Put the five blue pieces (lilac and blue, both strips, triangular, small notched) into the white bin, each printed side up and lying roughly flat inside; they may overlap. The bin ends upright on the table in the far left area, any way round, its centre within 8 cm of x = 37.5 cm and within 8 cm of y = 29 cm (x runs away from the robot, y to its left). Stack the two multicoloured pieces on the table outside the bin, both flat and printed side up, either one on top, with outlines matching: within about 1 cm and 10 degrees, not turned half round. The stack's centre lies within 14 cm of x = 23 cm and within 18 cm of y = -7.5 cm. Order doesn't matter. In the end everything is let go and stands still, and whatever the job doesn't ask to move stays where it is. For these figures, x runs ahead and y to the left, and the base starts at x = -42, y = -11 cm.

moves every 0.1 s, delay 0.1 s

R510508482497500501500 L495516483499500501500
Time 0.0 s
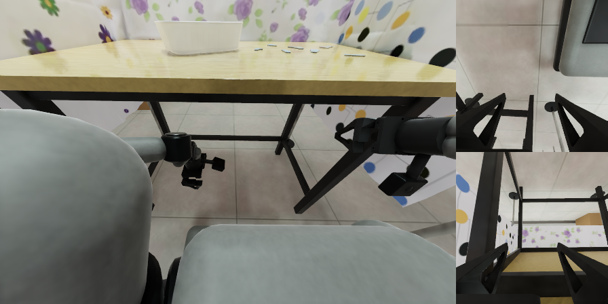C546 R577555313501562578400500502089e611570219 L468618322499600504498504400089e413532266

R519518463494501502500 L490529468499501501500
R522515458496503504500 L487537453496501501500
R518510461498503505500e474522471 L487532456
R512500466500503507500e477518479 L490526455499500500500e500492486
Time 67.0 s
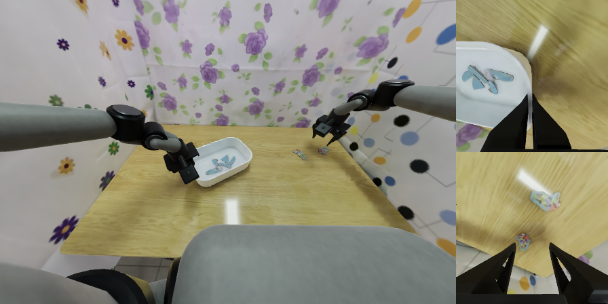C546 R609593358500600501443500582060e614520272 L468598318515599508416517449005e423505248

R528521505499508500500
R515527502499505500500e502519506
R508527501499504500500e503518504
R503525499499503500500
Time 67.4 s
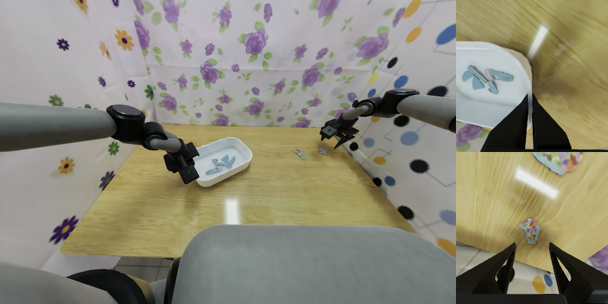C546 R621600360501600501454500589060e614525275 L468598318515599508416517449005e423505248

R500521499
R498513500
R500508500
R501504500
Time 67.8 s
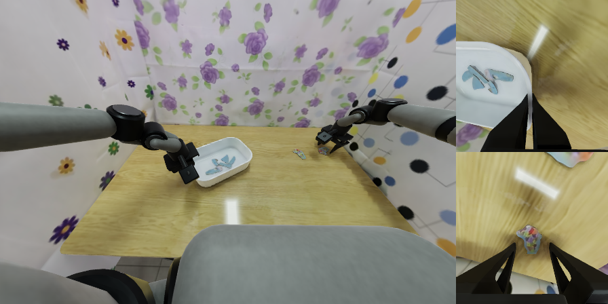C546 R620607360501600500454500589060e614529276 L468598318515599508416517449005e423505248

hold
hold
hold
R499502500500501500460 L499493501
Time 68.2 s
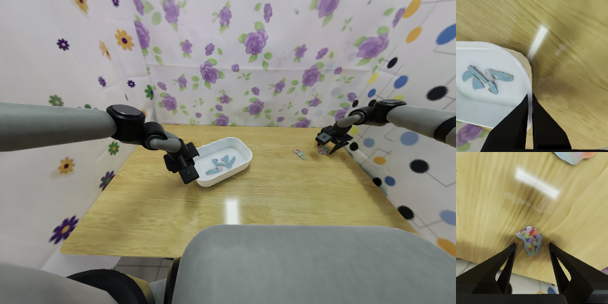C546 R621608360501600500455500589060e614529276 L468598318515599508416517449005e423505248

R499503500500501500460 L498488501500500501496
R499501500500500501460 L488483511
R499500500500500500472 L477481522
R499501499499500500472 L474485528503491500496
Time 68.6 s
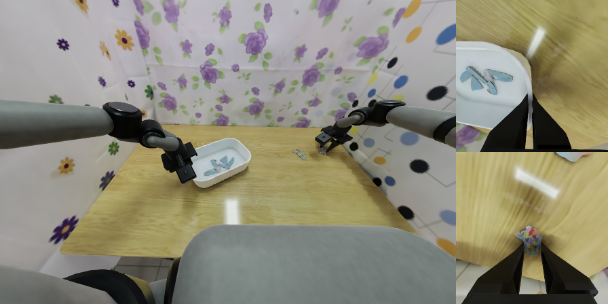C546 R621608360501600500456500590029e614529276 L465596318513599504415514449005e423505248

R499500500500500500472 L482490523503483499496
R497485499500502501490 L490493516502479498496
R496469499500505501490 L490493515502477499496
R479463490500516500490 L489492514503477499496
